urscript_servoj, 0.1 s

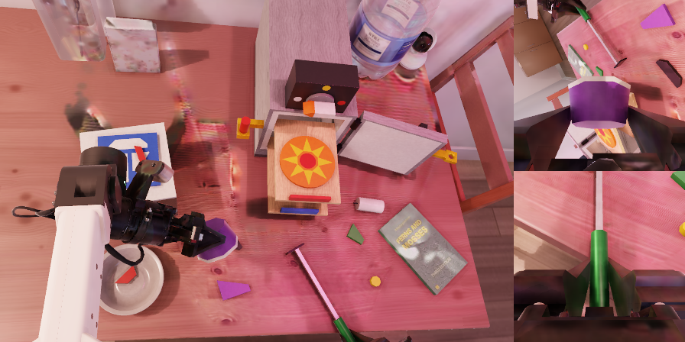R joints 78 76 11 9 39 38, 149 -103 10, 69 30 -66, 45 -89 6, 18. L joints 2 100 86 -82 55 29, 307 173 209, -4 -82 -58, 37 52 -77, 58. Camera 147 201 847, 38 -16 -91, -6 -99 15
servoj([1.3580, 1.3200, 0.1890, 0.1541, 0.6738, 0.6596]) # right
rq_move(203) # right
servoj([0.0411, 1.7437, 1.5027, -1.4290, 0.9579, 0.5045]) # left
rq_move(85) # left

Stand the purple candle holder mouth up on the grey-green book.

servoj([1.3583, 1.3200, 0.1853, 0.1837, 0.6520, 0.6511]) # right
rq_move(143) # right
servoj([0.0392, 1.7463, 1.5061, -1.4496, 0.9680, 0.5062]) # left
rq_move(116) # left
